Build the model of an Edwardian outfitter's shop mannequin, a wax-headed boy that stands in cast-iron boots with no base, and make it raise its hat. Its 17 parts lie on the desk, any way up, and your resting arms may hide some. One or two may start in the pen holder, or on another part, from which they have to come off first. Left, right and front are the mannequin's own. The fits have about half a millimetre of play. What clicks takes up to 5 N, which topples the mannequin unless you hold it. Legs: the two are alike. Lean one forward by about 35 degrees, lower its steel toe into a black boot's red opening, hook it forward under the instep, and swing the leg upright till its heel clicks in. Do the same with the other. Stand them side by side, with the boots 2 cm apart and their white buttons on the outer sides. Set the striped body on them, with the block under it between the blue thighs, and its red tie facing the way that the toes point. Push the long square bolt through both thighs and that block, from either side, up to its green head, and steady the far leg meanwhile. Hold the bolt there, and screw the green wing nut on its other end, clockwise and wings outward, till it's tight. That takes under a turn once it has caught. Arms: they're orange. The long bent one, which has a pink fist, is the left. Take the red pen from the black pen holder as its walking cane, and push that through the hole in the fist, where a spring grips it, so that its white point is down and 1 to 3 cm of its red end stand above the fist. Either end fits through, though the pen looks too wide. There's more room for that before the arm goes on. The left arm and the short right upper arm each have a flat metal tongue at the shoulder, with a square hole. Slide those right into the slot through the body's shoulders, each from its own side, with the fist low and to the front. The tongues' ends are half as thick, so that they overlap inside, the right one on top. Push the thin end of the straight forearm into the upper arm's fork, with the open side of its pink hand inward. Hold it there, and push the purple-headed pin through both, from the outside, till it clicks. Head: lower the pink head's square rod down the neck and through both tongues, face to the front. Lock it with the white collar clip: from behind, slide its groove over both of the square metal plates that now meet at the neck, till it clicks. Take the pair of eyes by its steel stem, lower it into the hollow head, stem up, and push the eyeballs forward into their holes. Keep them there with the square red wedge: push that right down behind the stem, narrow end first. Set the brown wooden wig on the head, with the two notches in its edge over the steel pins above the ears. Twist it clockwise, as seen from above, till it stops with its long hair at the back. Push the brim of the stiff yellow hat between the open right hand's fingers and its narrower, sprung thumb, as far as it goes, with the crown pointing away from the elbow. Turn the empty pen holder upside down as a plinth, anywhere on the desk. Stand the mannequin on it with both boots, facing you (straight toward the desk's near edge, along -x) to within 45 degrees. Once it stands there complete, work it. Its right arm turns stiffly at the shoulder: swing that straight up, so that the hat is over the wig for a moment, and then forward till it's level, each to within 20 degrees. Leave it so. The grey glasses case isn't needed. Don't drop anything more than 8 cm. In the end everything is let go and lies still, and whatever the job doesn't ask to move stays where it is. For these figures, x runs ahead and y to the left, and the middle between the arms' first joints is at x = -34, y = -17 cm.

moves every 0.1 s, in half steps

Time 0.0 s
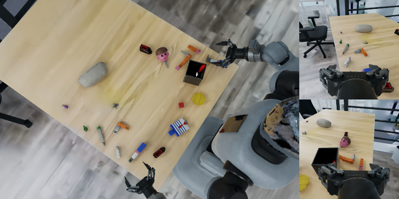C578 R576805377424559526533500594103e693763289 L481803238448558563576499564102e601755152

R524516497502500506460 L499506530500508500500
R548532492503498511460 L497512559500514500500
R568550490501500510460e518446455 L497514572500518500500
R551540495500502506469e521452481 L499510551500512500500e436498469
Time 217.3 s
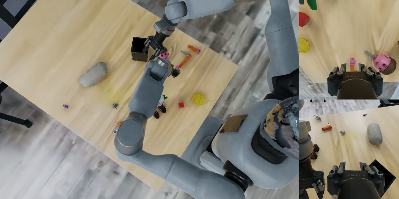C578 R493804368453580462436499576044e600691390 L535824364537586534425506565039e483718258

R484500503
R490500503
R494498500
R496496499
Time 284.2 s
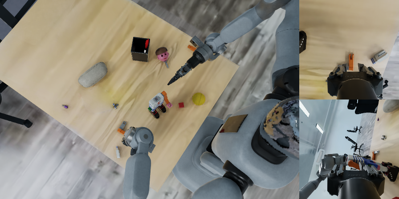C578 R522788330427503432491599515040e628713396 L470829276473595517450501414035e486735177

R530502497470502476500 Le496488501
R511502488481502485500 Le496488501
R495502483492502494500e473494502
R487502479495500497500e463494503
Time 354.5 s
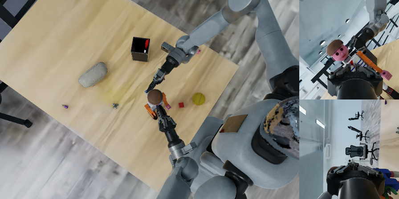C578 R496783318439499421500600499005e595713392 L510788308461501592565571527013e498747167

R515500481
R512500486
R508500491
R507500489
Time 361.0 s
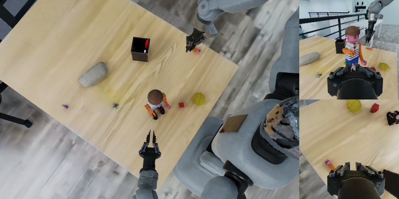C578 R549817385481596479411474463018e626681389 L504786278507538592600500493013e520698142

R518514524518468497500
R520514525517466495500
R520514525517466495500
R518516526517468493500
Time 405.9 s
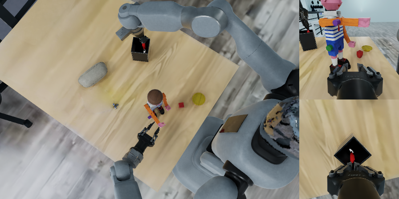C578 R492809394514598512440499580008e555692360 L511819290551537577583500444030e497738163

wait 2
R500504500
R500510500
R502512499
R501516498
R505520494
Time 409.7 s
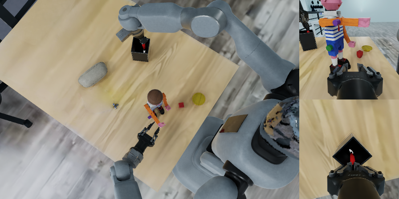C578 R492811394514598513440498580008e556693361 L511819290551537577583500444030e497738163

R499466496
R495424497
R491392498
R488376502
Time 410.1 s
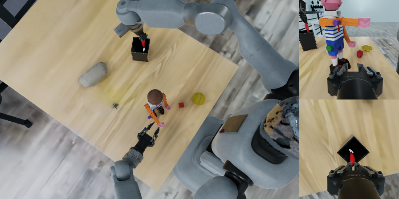C578 R491796393515598511440500580008e558685359 L511819290551537577583500444030e497738163

R490376501
R504384499502492501493e531436491
R514388498502486501493e541430496
R538422487499478502493
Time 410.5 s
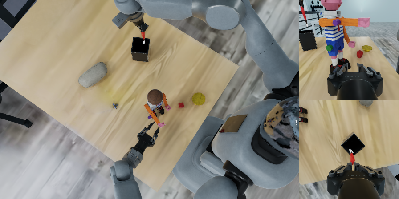C578 R493774392513598514434498575008e564672357 L511819290551537577583500444030e497738163

R557454487501472502493
R562474485499476498493
R564478483499474498493
R565476487500472500493
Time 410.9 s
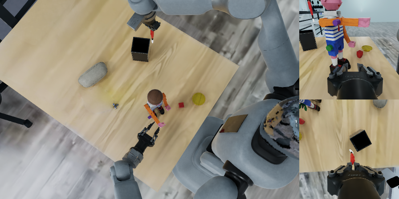C578 R505769390510598516421498561008e577660359 L511819290551537577583500444030e497738163

R563478487500476500493
R562480485500474500493
R569480486500472500493e583468519
R563480487500476500493e579476520
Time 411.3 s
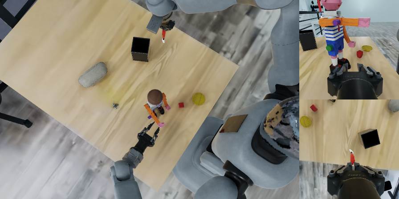C578 R518765388507598518411498546008e592652361 L511819290551537577583500444030e497738163

R558482478498474501493
R561480473500470500493
R559480474500474500493
R554486465502476499493
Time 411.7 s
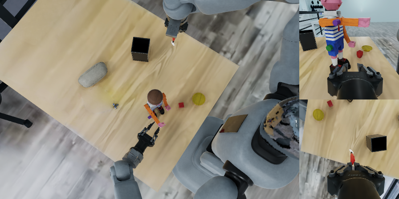C578 R529762382503598519404498527008e606647362 L511819290551537577583500444030e497738163

R552490457502472499493
R547492455500474500493e561492502
R532496447500474500493e547496505
R522500435500472500493
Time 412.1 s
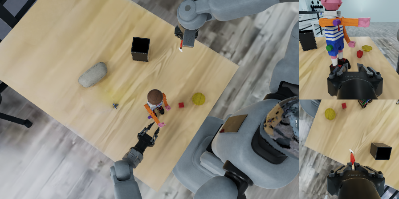C578 R537761372499598520400498509008e615645361 L511819290551537577583500444030e497738163

R514500437501474502493
R505504440501474502493
R495508435502470499493
R494508439502474499493
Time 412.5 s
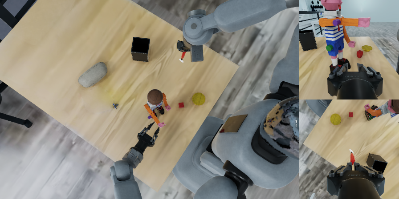C578 R537762359495598519401497490008e616644359 L511819290551537577583500444030e497738163

R488510439502474499493
R483514436502470499493
R482514441500472500493e473502500
R485514442500474500493e471506500
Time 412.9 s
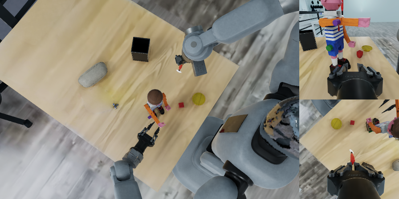C578 R534765347491598518404497471008e611643358 L511819290551537577583500444030e497738163

R480514435500472500493
R482512441502474499493
R480514441502472499493
R478514435502470499493
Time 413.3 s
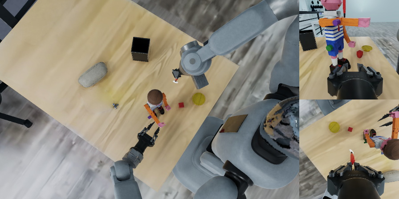C578 R530768334487598517412497453008e604643356 L511819290551537577583500444030e497738163

R482514441502474499493e459514504
R482514441502474499493e459520510
R480516435500472500493
R482512441500474500493
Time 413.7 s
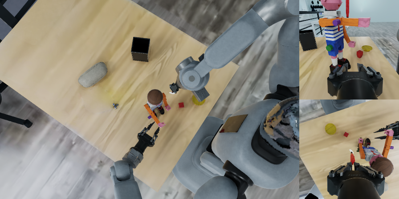C578 R526771322484598515422497437008e595646356 L511819290551537577583500444030e497738163

R484512446500476500493
R482512453501478502493e459524508
R484510461501482502493e462530518
R490508466500486500493
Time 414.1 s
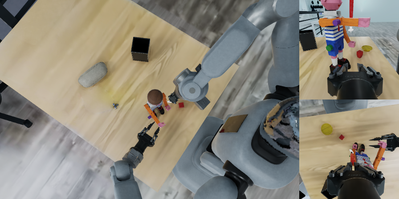C578 R524773312482598512433497426008e588649356 L511819290551537577583500444030e497738163

R488504474500490500493
R492502486500494500493e481520512
R492508494e482528522
R494512495500498500493
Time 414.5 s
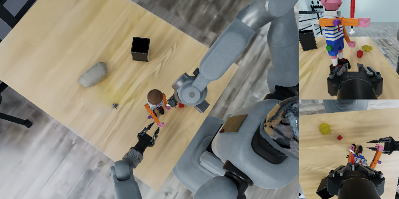C578 R523775309482598511436497423008e585653358 L511819290551537577583500444030e497738163

R495512497
R495510497
R495510497e483528520
R495512497501498502493e483534526
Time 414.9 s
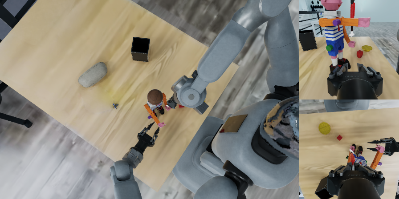C578 R522777309481598512437497423008e582656359 L511819290551537577583500444030e497738163

R496510495
hold
hold
R496498501
R496498501
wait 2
R500504500
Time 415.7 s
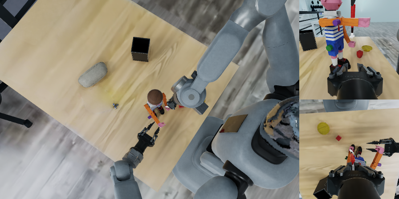C578 R522778308481597511437497422008e581658361 L511819290551537577583500444030e497738163

R499510498502500499493
R501512498
R501512496504500501493e480524508
R501512498e479528513
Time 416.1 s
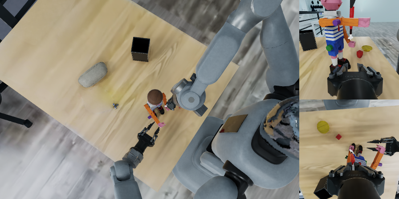C578 R521780308480597514437498423008e578660361 L511819290551537577583500444030e497738163

R505514490
R503508497
R504504499
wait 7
Re495510506
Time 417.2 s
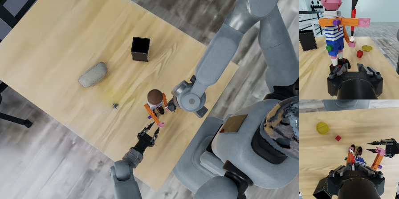C578 R522782307480597514437498422008e577662362 L511819290551537577583500444030e497738163

Re495510506
hold
hold
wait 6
Re497508505
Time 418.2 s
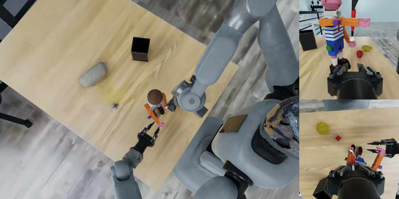C578 R522782307480597514437498422008e576663363 L511819290551537577583500444030e497738163

Re497508505
hold
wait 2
R500502500
R502506501
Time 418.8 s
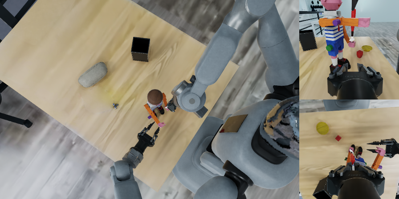C578 R522782307480597514437498422008e576664363 L511819290551537577583500444030e497738163

R502506501
Re498510507
Re498510507
hold
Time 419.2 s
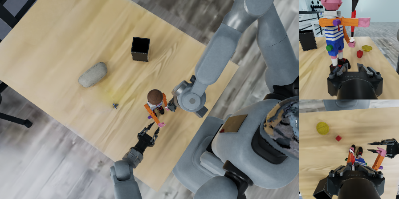C578 R522782307480597514437498422008e576666364 L511819290551537577583500444030e497738163

hold
R500504500
R500508500
R500512500
R498512499e489524512
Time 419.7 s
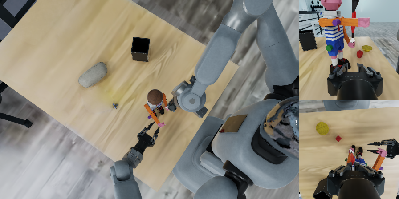C578 R522784307480597514437498422008e575666365 L511819290551537577583500444030e497738163

R498510501e491522511
R499504498
hold
hold
R498516499
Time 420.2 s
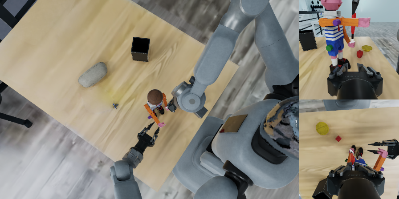C578 R522785307481597514437498422008e574669366 L511819290551537577583500444030e497738163

R496530501501502498493
R494540502
R496540501e476542509
R497540503e480550516
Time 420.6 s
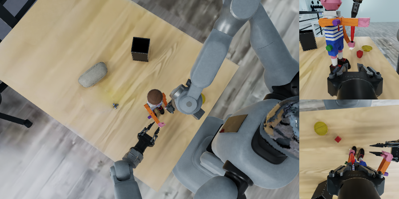C578 R522792308482597515437500423008e570674366 L511819290551537577583500444030e497738163

R498540499
R498540501
R498540501
R498536501e486544510
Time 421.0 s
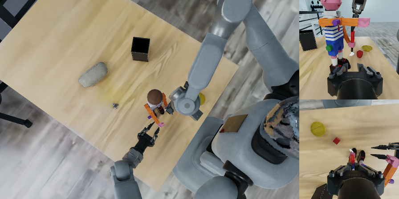C578 R521800308482597515437500423008e567681367 L511819290551537577583500444030e497738163

R498530501e490546516
R498526499
R498514501
R498512501
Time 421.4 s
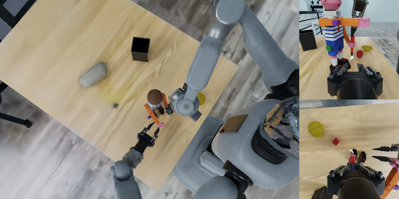C578 R521804308482597514436499423008e565687369 L511819290551537577583500444030e497738163

R498512501e499528511
R498514501e498534513
R498514499
R498512501
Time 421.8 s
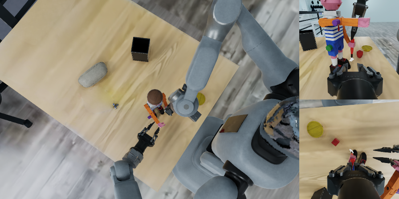C578 R521807308482597514437500423008e564692370 L511819290551537577583500444030e497738163

R498512501
R498508501e500516506
R498504501e502514506
hold
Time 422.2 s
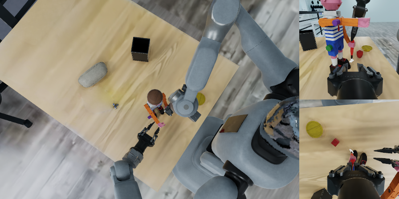C578 R521808308482597514437500423008e564694370 L511819290551537577583500444030e497738163

hold
hold
hold
R498498501500502500540 L500500500500500500524
R498498501500502500540 L500500500500500500524
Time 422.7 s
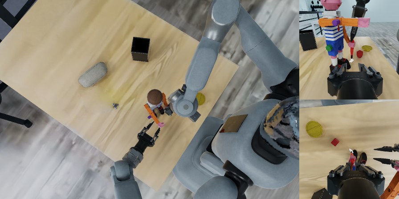C578 R521808308482597515436499423024e564694370 L511819290551537577583500444043e497738163

R500500500500500500540 L500500500500500500517
R502500499500500500540
R502500499500500500538
R502500499499500498526
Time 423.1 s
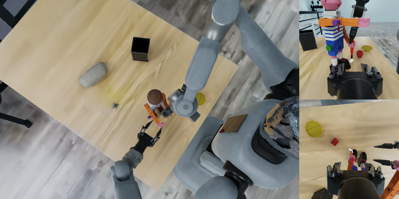C578 R521808308482597515436499423078e564694370 L511819290551537577583500444054e497738163

R502500499499500498511
hold
hold
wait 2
R504490499 L483482484502506499500
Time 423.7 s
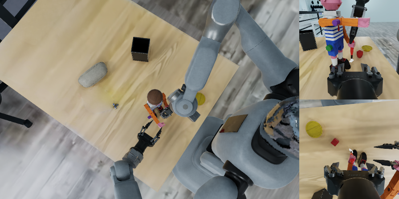C578 R521808308482597514436500423084e564694371 L512819290553537576582500443054e497738163

R505478496 L467462468501512498500
R503472495 L450456465502512499500
R499448498502486508500 L442448461504514499500
R494424502503476511500 L437440456505518496500
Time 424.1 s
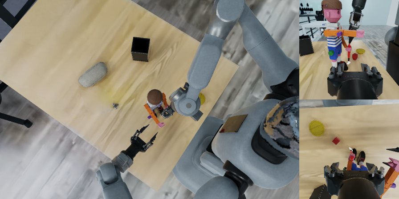C578 R521800307479597514440499420084e567689372 L504809281563534570575498434054e495736165

R489412503505470515500 L428436490506518498500
R483414505505466517500 L432438525506518498500
R487426506507470515500 L457454557505516496500
R489436505504476513500 L470478567503512497500
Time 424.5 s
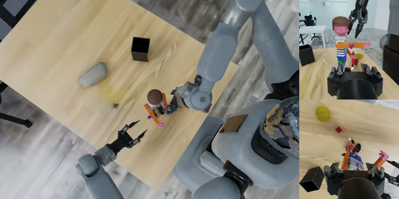C578 R518784308467594512459497409084e577679375 L494798287573530562565499424054e489740175

R489446503503478510500 L484488565501510498500
R489442503503476511500e548460506 L494494564502510499500
R487436504504474513500e554458507 L506498567502510499500
R490446507505480511500 L509500558501508498500
